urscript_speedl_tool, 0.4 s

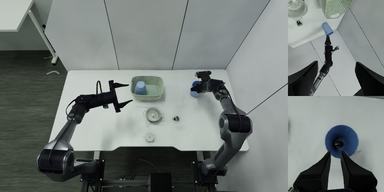R 328 883 536, -6 89 46, 99 -1 15, 19. L -89 718 410, 85 32 42, -22 -52 83, 72. Camera 1015, -1 88 48, 100 1 0

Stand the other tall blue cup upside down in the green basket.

speedl(in_tool([0.002, 0.016, 0.005, -0.01, 0.01, 0.03]), a=5) # right
rq_move(204) # right
speedl(in_tool([0.000, 0.000, 0.000, 0.00, 0.00, 0.00]), a=5) # left
rq_move(70) # left
